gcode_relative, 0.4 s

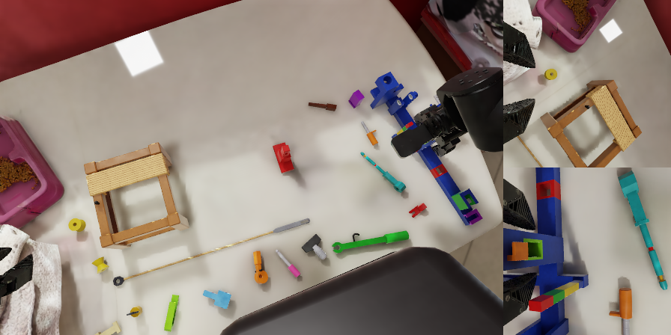R 306 -491 50, 4 -24 -97, 99 15 0, 54. L 317 430 241, 41 -29 -86, -57 -82 0, 40. Camera 168 29 942, 23 -8 -97, -33 -94 0

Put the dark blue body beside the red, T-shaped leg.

T1 G91 G1 X-0.4 Y-0.7 Z-0.5 A0.0 B0.1 C-0.2 S12.2
